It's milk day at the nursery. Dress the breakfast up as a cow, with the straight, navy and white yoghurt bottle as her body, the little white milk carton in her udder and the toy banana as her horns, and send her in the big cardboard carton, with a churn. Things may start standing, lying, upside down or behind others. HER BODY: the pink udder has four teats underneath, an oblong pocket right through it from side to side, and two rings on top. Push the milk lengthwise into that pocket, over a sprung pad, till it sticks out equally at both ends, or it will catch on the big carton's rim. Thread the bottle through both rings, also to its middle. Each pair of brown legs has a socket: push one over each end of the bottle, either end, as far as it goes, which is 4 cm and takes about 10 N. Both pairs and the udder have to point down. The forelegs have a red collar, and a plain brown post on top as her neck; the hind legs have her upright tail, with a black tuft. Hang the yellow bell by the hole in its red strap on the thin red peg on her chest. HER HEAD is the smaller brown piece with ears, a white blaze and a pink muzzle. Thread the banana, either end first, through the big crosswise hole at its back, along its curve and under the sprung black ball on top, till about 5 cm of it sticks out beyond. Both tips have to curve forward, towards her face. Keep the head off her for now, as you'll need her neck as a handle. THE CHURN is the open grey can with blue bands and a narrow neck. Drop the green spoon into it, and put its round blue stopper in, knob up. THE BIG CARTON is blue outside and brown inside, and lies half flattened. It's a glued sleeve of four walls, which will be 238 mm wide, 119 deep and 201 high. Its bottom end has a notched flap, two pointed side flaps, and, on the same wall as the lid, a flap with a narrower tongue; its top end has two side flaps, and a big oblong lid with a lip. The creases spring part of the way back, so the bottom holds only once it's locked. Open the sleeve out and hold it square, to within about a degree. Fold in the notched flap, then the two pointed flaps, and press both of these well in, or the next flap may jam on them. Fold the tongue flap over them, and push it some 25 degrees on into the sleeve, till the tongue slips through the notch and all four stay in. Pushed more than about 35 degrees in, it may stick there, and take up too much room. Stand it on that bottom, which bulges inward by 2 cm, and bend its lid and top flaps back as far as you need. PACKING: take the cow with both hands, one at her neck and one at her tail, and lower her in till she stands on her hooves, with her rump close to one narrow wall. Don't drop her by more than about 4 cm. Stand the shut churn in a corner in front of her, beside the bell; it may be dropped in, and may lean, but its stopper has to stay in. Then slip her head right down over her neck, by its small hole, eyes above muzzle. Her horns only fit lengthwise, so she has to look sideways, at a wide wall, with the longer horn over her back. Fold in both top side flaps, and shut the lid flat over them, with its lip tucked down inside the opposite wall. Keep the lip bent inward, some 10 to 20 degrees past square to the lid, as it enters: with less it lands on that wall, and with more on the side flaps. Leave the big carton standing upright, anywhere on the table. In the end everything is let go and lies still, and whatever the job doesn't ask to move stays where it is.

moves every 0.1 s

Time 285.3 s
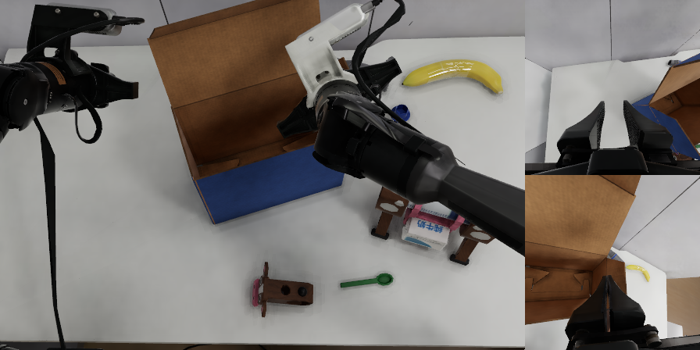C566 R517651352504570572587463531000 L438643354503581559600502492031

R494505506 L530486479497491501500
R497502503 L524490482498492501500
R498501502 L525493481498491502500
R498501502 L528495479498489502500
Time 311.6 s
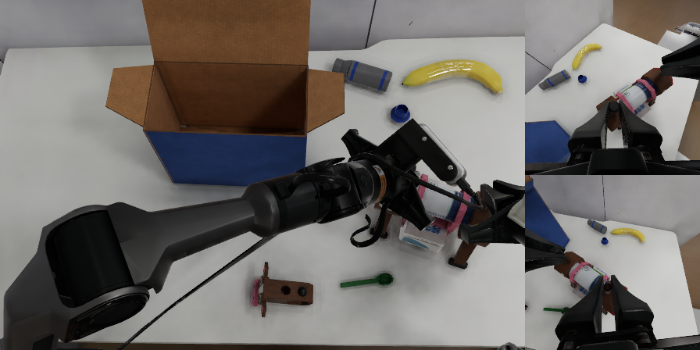C566 R571668319482564574597499524012 L548670328554572542560502420016

L506480502502500495490
L506480502502500495490
L506479502502500495490
L506479502502501495490
L506480502502501495490
L506479502502500495490
L506479502502500495490
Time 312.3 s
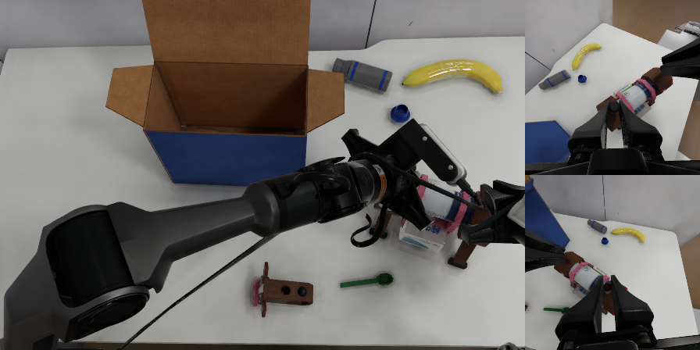C566 R571668319482564574597499524012 L548671328554573542560502420016

L506480502502500495490
L506479502502500495490
L506480502502500495490
L506480502502500495490
L506479502502500495490
L506479502502500495490
L506479502502500495490
L506480502502500495490
R500500500 L500500500500500500490
hold
L501498500
L501497500
L501498500
L500500500
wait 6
L500496500
L500493500
L500494500
L500494501
L500494500
L500494500
L500494501
L500494500
L500494500
L500494501
L500494500
L500493500
L500493501
L500494501
L500493501
L500493501
L500494500
L500493501
L500493501
L500493501
L500493501
L500493501
L500494501
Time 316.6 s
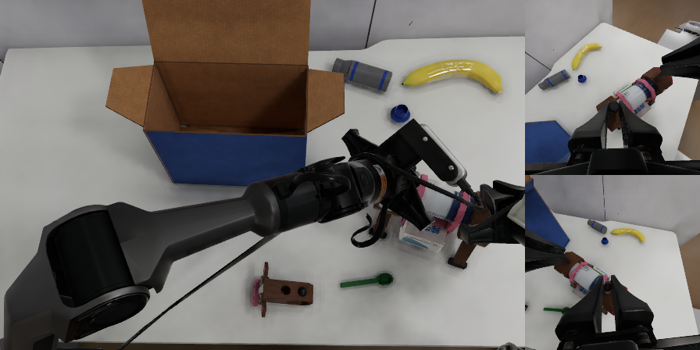C566 R571668319482564574597499524012 L548671328554573542560502420016

L500493501
L500493501
L500493501
L500493501
L500493501
L500494501
L501494501
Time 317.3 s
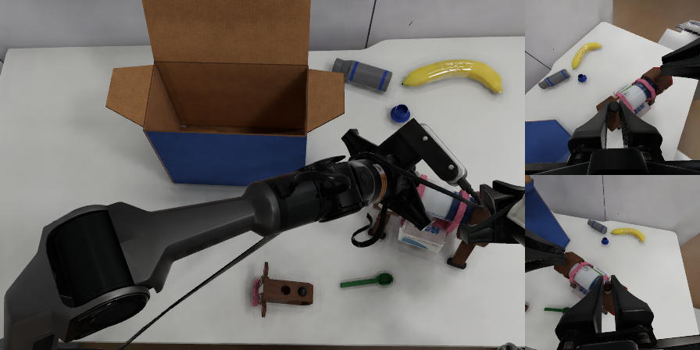C566 R571668319482564574597499524012 L548671328553573542560502420016

L501495501
L501495501
L501495501
L501495501
L501495501
L501495501
L501495501
L501495501
L501495501
L501496501
L501496501
L501496501
L501496501
L501496500
L501496500
L501497500
L501496500
L501496500
L501497500
R500498500 L502496500
R499497500 L502495500
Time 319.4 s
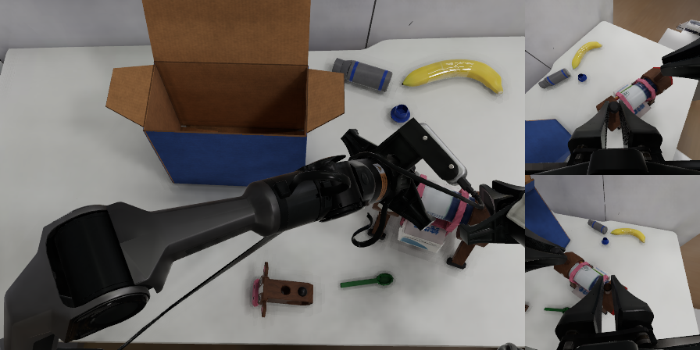C566 R571668319482564574597499524012 L548670328553574542560502420016

R499496501 L502495500
R500495501 L503495499
R500495501 L503495499
R500495501 L503495499
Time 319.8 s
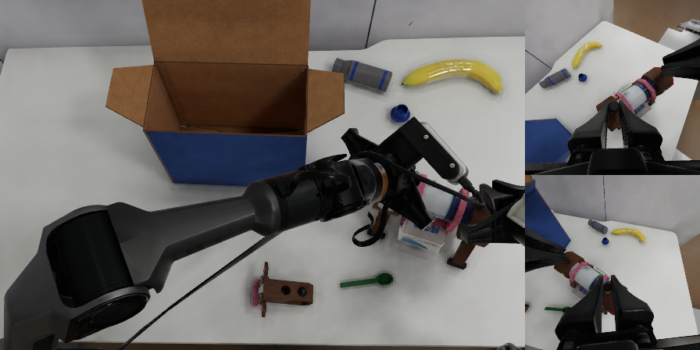C566 R571668319482565574597499524012 L548670328553574542561502420016

R500496501 L503496499
R500497501 L503496499
R500497501 L503496499
R500497501 L502496499
R500497501 L502496499
R500496501 L503496499
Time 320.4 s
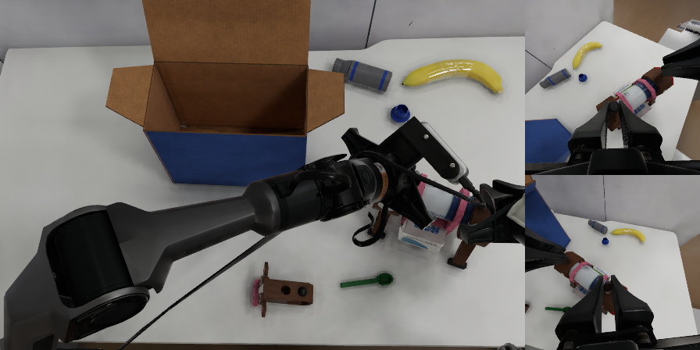C566 R571667319482565574597499524012 L548670328553574542561502420016

R500496501 L503496499
R500497501 L502496499
R500498501 L502497499
R500497501 L502497499
R500497501 L502496499
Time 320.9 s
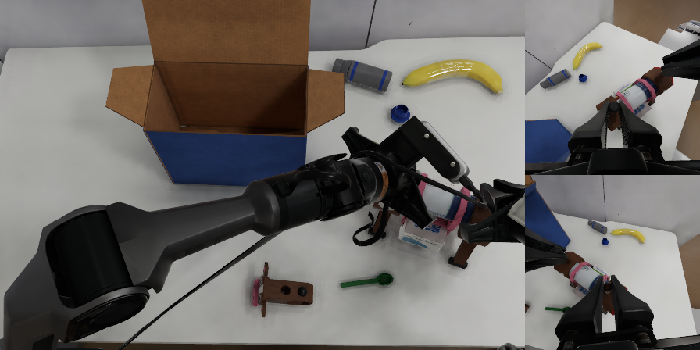C566 R571667319483565574597499524012 L548669328553574542561502420016

R500497501 L502496499
R500497501 L502496499
R501496501 L502496499
R501496501 L502495499
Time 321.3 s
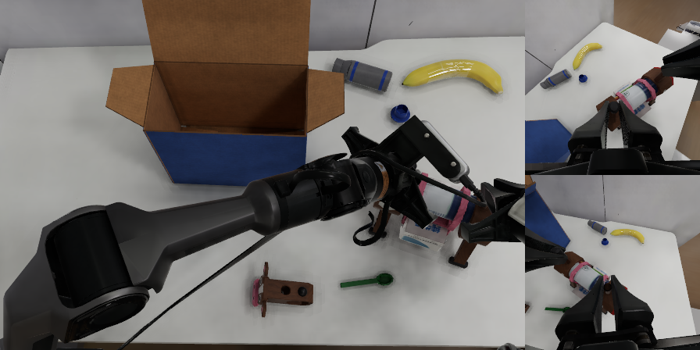C566 R571666319483565574597498524012 L548669328553574542561502421016

R500496501 L502496499
R500497500 L502496499
R500497500 L502496499
R500497500 L501496499
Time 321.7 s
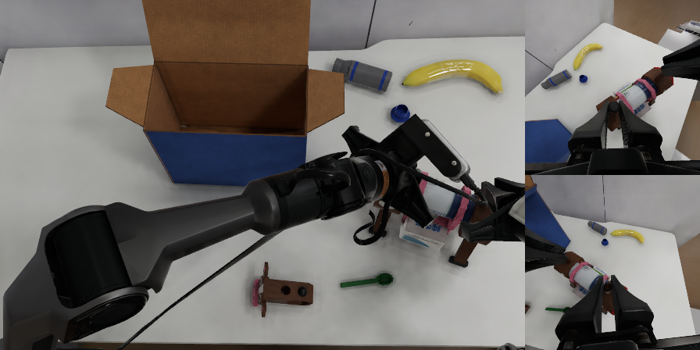C566 R571666319483564574597498524012 L548669328553574542561502420016

R500497501 L502496498
R500496501 L502496498
R500497500 L502496499
R500497500 L502496499
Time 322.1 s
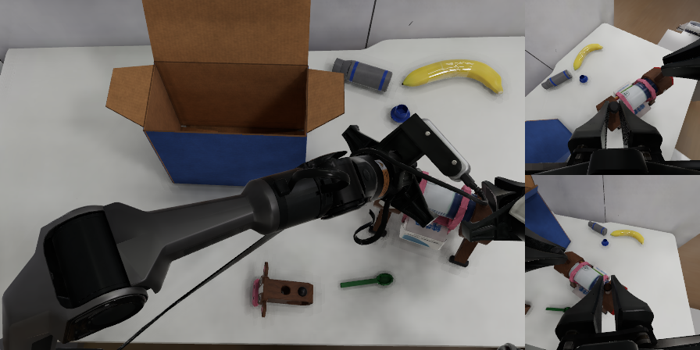C566 R571665319483565574597498524012 L548668328553574542561502421016

R500497500 L502497499
R500497501 L502497499
R500497501 L502497499
R500498501 L502498499
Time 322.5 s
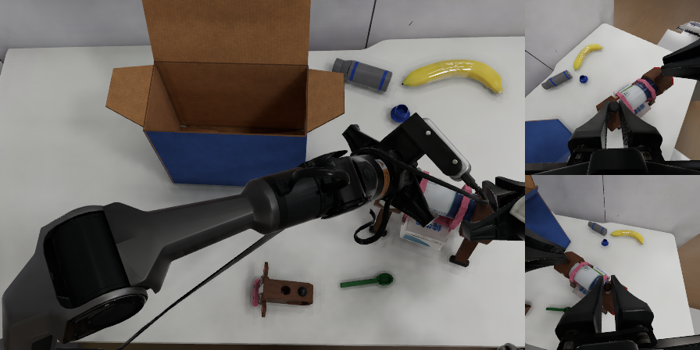C566 R571665319483565574597498524012 L548668328553574542561502421016

L501498499
L501498498
L501498499
L502498499
L502499499
L502499499
L502499498
L501499498
L501499499
L501499498
L502500498
L502500499
R498487499 L499487498
R496473499 L496473497500500500490
R493463499501499500490 L493464496500499500490
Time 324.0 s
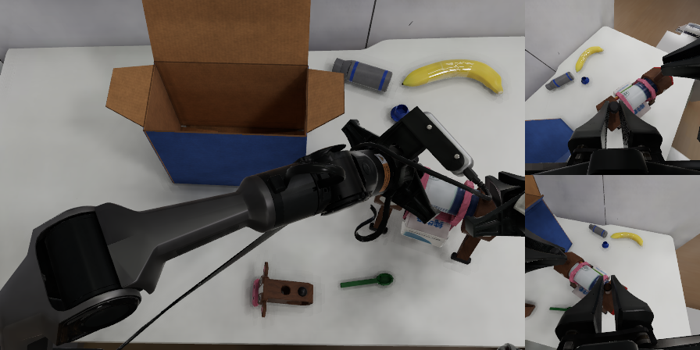C566 R570661319483565574597499524012 L547664328553573542561502421016

R492460498 L491461495
R489462496500498500490 L490462492500498500490
R488463495500498500490 L489464490500497500490
R487464494500497500490 L487465489500497500490
